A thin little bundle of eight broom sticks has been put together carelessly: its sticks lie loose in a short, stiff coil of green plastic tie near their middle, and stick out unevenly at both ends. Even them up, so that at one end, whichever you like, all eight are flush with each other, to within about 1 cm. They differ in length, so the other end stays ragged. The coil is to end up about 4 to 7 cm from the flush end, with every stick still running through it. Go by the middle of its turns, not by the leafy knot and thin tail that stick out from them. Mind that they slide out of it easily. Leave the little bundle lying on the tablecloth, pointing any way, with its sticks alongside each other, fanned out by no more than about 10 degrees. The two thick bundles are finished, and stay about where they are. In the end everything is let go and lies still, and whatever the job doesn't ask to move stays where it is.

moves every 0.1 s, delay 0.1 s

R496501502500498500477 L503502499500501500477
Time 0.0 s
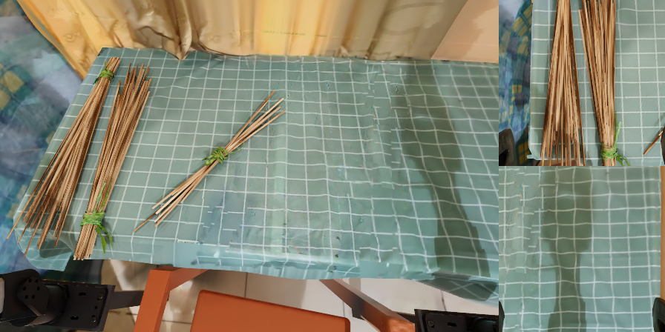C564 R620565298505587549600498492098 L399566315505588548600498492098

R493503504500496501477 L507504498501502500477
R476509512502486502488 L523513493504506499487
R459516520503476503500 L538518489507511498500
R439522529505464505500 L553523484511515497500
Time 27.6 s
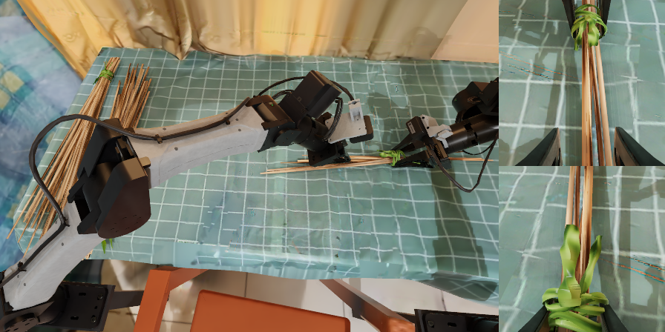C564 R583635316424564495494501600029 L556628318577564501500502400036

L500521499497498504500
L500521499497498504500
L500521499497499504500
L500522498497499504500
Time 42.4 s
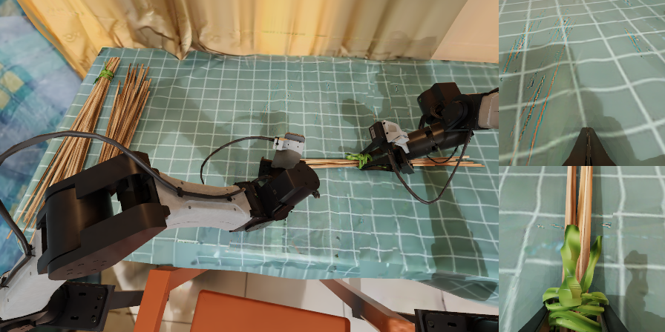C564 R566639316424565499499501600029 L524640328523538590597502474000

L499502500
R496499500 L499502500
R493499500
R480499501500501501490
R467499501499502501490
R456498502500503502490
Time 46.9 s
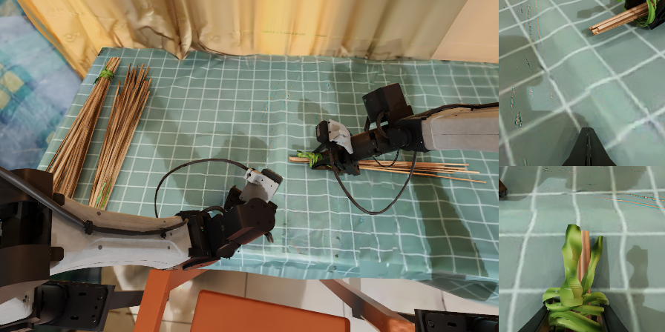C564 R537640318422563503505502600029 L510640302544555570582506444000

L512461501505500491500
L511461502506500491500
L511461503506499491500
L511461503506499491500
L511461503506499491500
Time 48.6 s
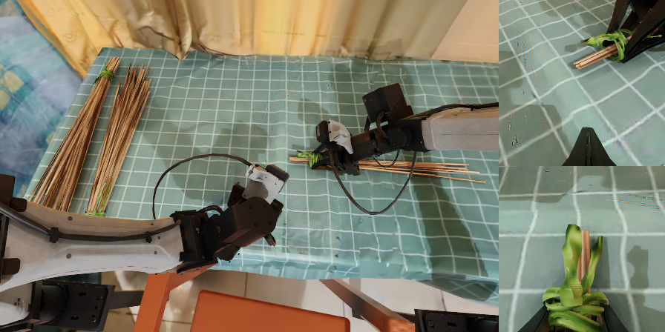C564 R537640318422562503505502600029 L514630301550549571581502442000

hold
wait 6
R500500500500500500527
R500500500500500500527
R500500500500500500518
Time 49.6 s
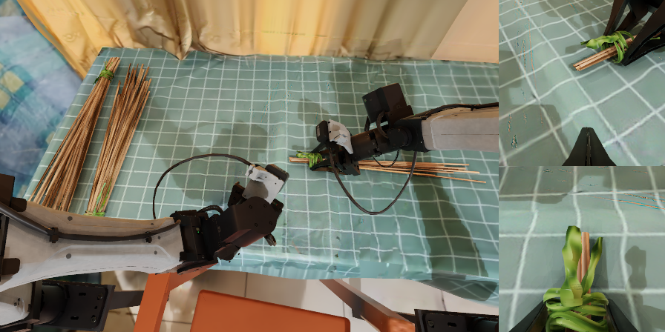C564 R537640318422562503505502600046 L514630301550549571581502442000

hold
hold
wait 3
R502493500500500499500
R505485500500500497500
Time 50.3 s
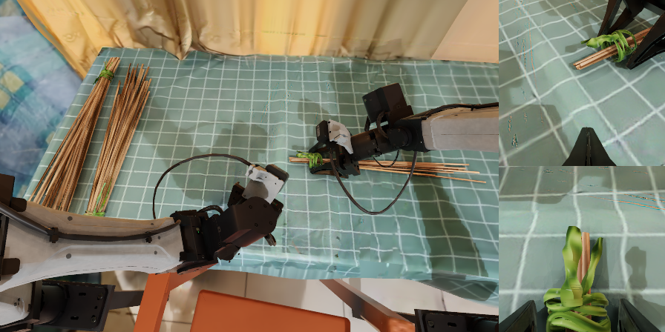C564 R537639318422562503505502600054 L514630301550549571581502442000

R512467500500500494500
R519455499500500490500
R529452497499500487500
R537456495498500485500
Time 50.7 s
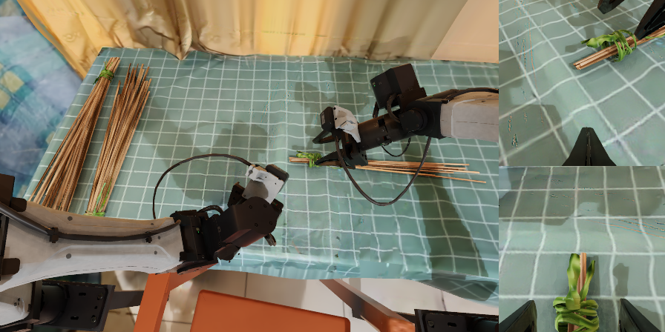C564 R538626319423564504504499600054 L514630301550549571581502442000

R537474490495500485500
R532489487493500486500
R521504485492500488500
R514510488494500491500
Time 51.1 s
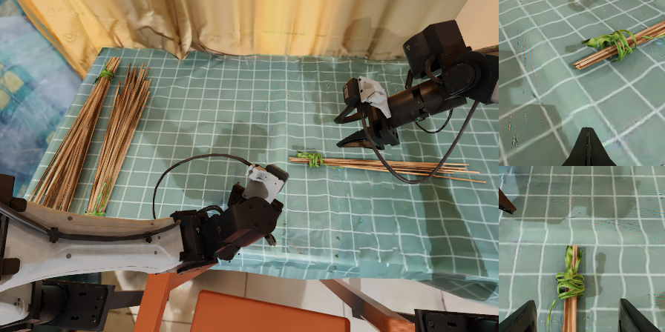C564 R547612320429570505505497600054 L514630301550549571581502442000

R510511492496500493500
R507509496498500495500
R506508498499500496500
R506507499500500496500
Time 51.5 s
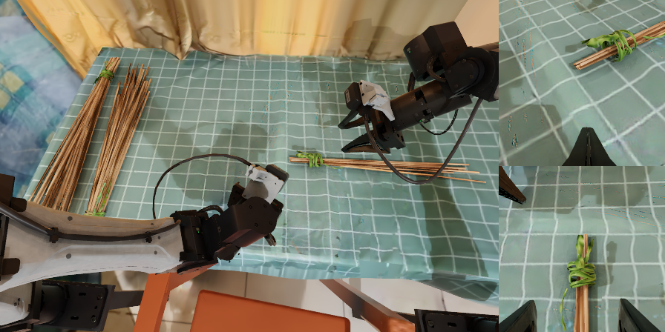C564 R548613318431572502505501600054 L514630301550549571581502442000

R505506499500500497500
R504505499
R502504499
R501503499
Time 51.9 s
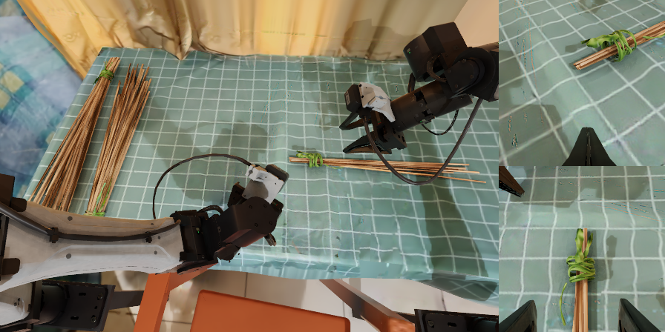C564 R549614318433574502504501600054 L514630301550549571581502442000

R501503499
R500503499
R500503499
R500502499
hold
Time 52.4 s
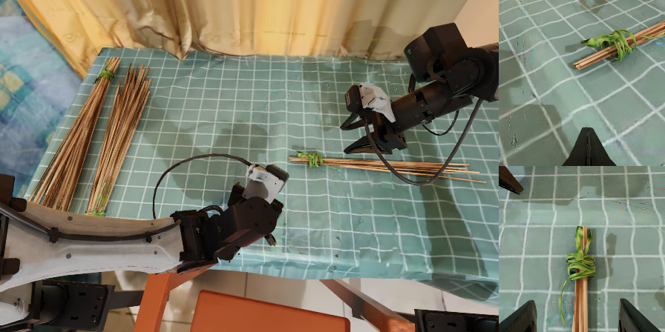C564 R549614317434575502504501600054 L514630301550549571581502442000

hold
hold
hold
hold
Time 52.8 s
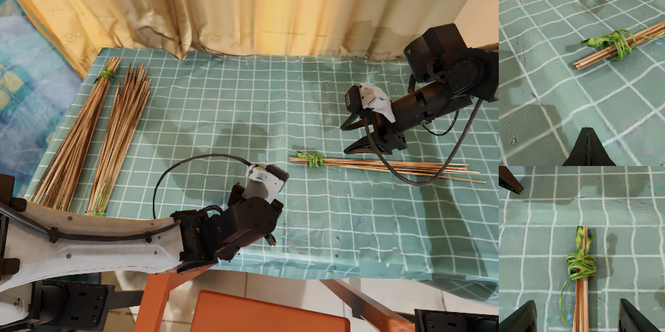C564 R550614317434575502504501600054 L514630301550549571581502442000

hold
hold
hold
hold
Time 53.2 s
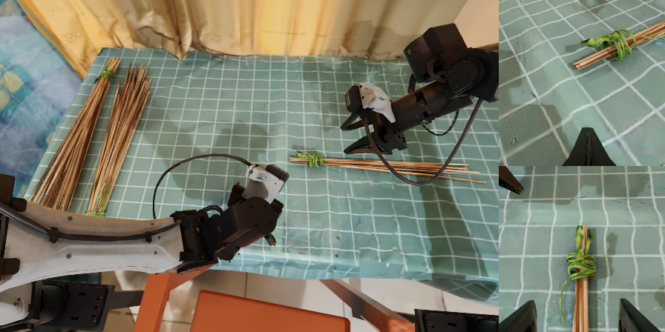C564 R550614317434575502504501600054 L514630301550549571581502442000

hold
hold
hold
hold
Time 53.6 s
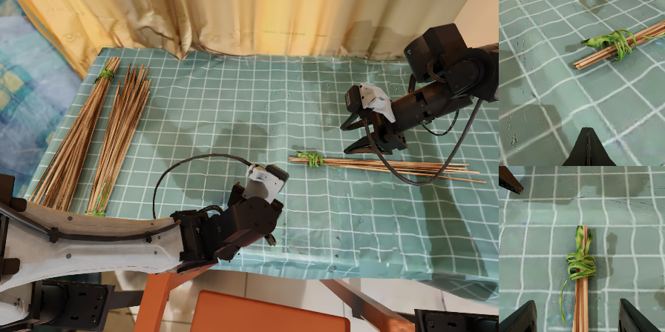C564 R550614317434575502505501600054 L514630301550549571581502442000

done
